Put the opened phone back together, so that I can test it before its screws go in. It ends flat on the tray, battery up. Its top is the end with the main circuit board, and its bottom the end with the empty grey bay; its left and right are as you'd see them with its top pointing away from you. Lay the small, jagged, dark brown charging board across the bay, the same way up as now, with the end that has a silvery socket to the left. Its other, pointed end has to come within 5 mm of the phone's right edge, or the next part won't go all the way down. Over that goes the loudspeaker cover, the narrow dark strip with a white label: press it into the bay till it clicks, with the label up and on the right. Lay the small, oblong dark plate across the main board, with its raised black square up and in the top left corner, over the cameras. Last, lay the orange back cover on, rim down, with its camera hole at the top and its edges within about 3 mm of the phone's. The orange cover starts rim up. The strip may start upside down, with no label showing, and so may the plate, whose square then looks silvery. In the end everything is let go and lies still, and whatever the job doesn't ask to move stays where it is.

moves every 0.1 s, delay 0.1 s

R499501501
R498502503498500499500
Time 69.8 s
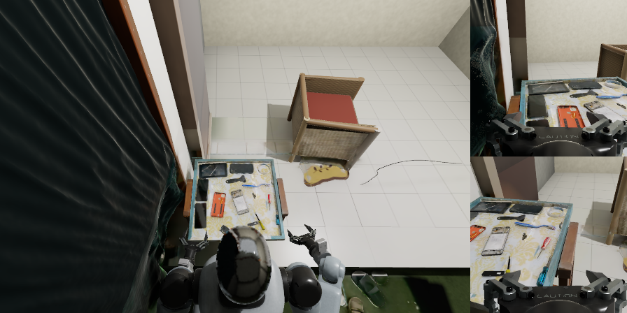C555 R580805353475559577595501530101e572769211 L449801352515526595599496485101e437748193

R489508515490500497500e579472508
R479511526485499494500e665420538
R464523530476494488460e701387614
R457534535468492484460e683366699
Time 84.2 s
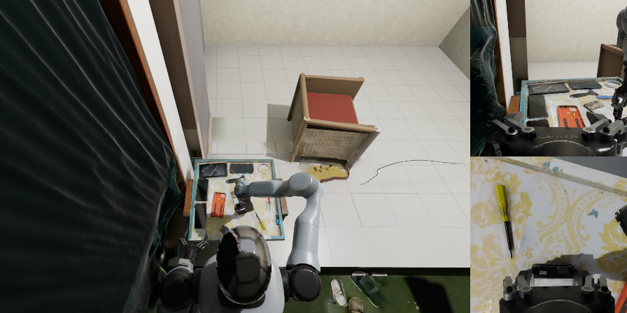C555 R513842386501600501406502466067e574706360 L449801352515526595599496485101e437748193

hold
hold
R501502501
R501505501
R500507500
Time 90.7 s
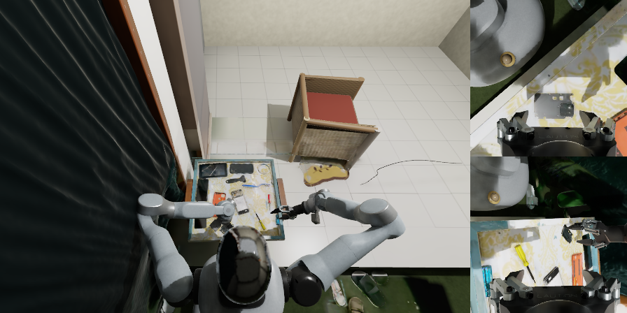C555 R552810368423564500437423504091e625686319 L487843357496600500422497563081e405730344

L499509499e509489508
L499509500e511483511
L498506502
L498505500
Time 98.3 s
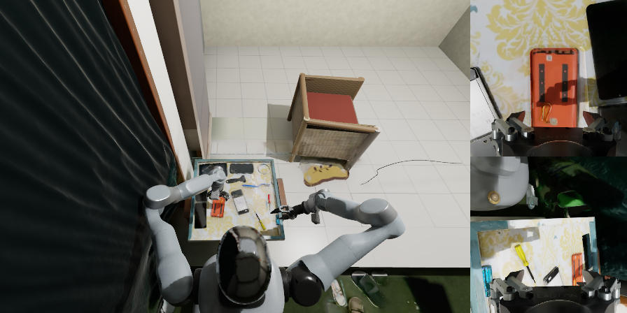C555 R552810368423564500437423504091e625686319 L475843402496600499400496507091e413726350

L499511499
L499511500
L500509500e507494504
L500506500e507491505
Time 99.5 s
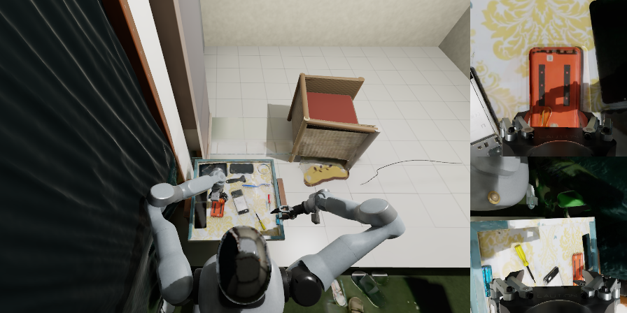C555 R552810368423564500437423504091e625686319 L475846402496600498400496506076e416723352

L501491500e502489502
L501497500e503492502
hold
hold
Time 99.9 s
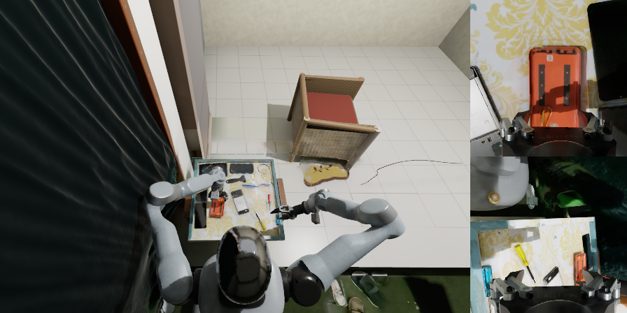C555 R552810368423564500437423504091e625686319 L475844402496600499400496506076e416720352

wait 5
L501494499
L502489498500500498490
Re488491513 L508470494500501490490
Re484489516 L513454488500501482490
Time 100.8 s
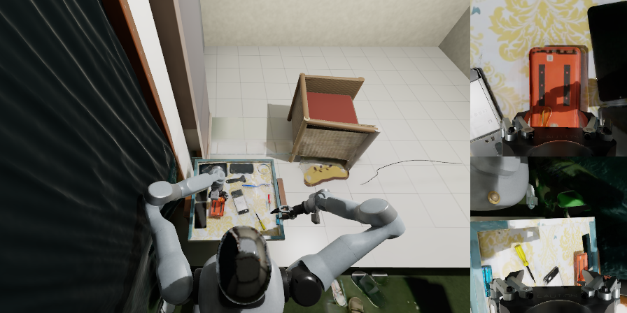C555 R552810368423563500437423504091e624685320 L476840401500600498400500506076e413718350

R501501500 L519451483502501475490
L524458476502502470490
R493499499501501504500 L524471473501502469490e456506461
R486498498503501507500e494502510 L524480475501501469490e466513465
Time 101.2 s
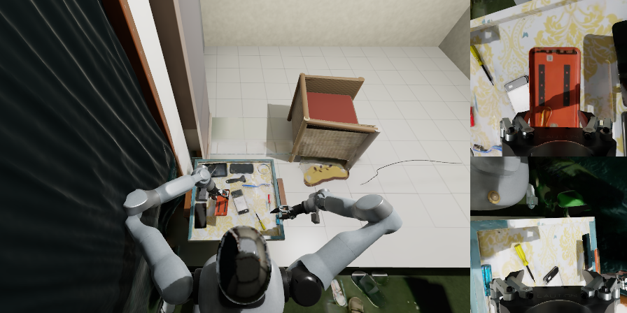C555 R551810369422562501438422504091e623685322 L487820394543590500410543509076e392716335

R468496495508503517500e504519504 L522486473501501469490
R453494492511505524500 L521486474501501469490
R447495486511507529500 L522483477501501470490
R442493487512506531500 L521483478502500470490
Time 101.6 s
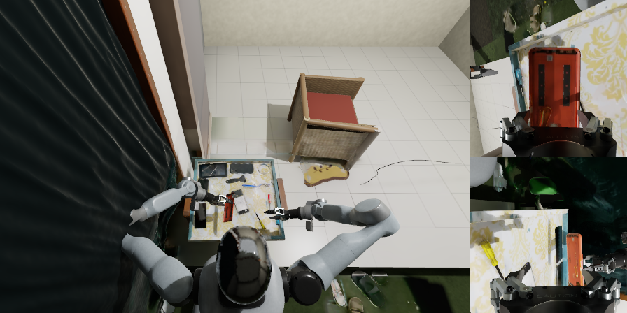C555 R535806369407533516465407493091e624698324 L498812382579561500439579511076e382725324

R445495487510505528500 L520485479502500469490
R448497489509504525500 L518487478501500470490e504525496
R455498494506502516500 L517487482502500473490e508525502
R463502496502500508500 L516491482502500476490
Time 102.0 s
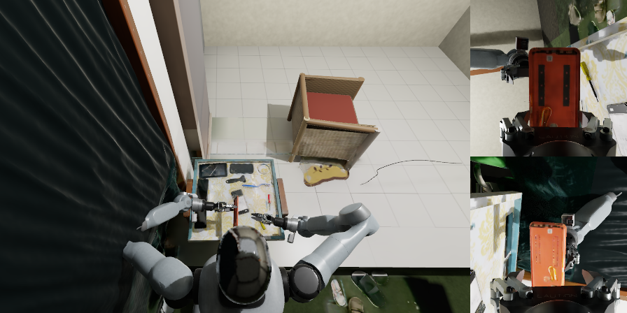C555 R514803366403498525497402481091e622718330 L507802373598519500481597514076e382735320

R476499500502500504500 L510497489500500485490
R485500498 L504499496500500493490
R493500498 L500498502501499497490
R495500497
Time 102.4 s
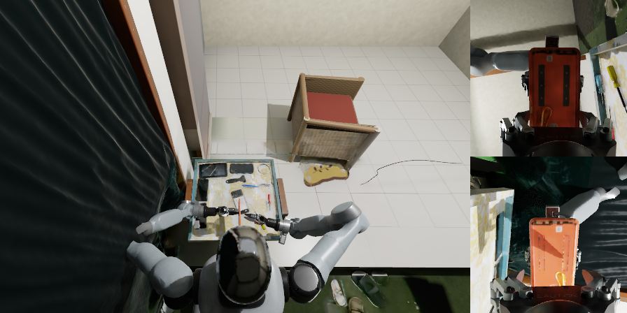C555 R509802367403495526500402479091e618723334 L509800370600504501496599514076e384742320

R496500497
R496500497
R496500496
R496500496
R498500497
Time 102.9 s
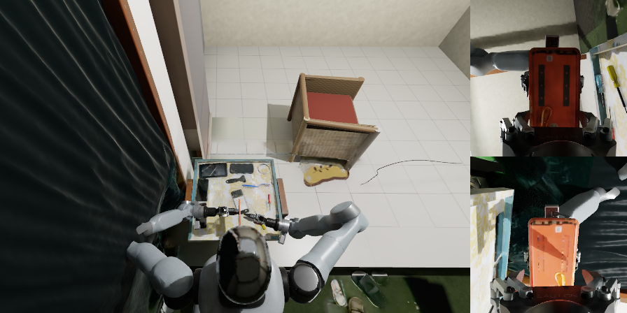C555 R508802367403495525500402479091e618723334 L509801370600504501496599514076e384742320

hold
hold
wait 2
R496500501
R492500501499499500500
